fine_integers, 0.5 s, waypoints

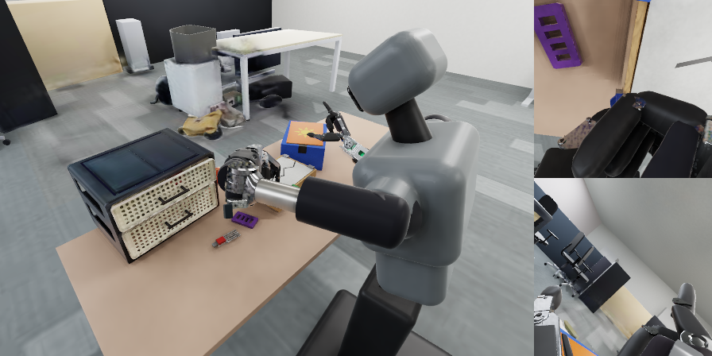R 392 -279 241, 88 32 35, -4 -69 73, 104, tips 23 -34 158, 11 101 145, -2 34 79, -16 33 80, -26 24 71. L 366 17 94, -21 -2 -98, 7 -100 0, 12, tips -24 31 159, -10 52 146, 2 34 81, 17 33 81, 27 23 72. Camera -56 613 679, 49 -64 -59, -80 -61 0
39242,-27924,24137,12822,9147,21929,10399,2274,-3399,15772,1139,10084,14475,-193,3398,7939,-1615,3330,7988,-2569,2433,7125,36618,1723,9378,31135,1104,-3342,1246,-2360,3086,15858,-1007,5247,14598,155,3386,8094,1699,3256,8059,2655,2332,7182

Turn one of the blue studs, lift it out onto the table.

39242,-27924,24137,12822,9147,21929,10400,2274,-3401,15771,1139,10084,14475,-193,3398,7939,-1615,3330,7988,-2569,2433,7125,36764,1860,9356,31260,-1030,-3292,0,-2359,3075,15863,-1006,5186,14577,155,3387,8093,1699,3256,8059,2655,2333,7182
